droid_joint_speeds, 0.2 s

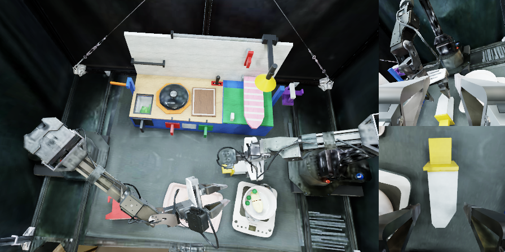R joints 0 -8 41 1 54 -6, -7 -194 83, -1 4 -100, 99 10 0, 60. L joints -32 17 8 97 52 -87, -143 -81 262, 35 -92 -16, -86 -24 -46, 32. Camera -230 26 990, 38 1 -93, 6 -100 1

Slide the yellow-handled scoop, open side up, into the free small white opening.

[0.00, 0.00, 0.00, 0.00, 0.00, 0.00, 0.00, 0.00, 0.01, -0.01, 0.00, 0.00, 0.00, 0.45]
